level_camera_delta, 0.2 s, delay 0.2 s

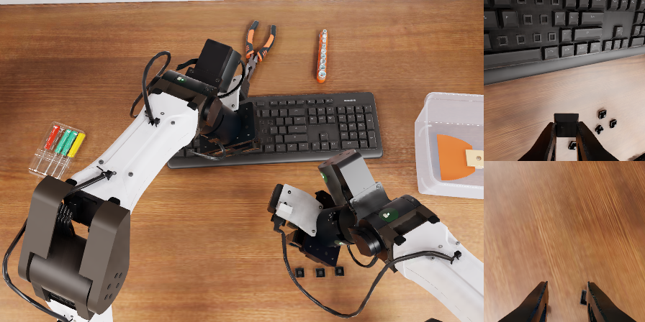R 91 799 180, -52 85 9, 31 9 95, 27. L 25 780 335, 50 87 6, 87 -50 4, 15. Camera 897, 1 93 36, 100 -1 0

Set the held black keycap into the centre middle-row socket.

R516528510493517461499 L506537548501498543497
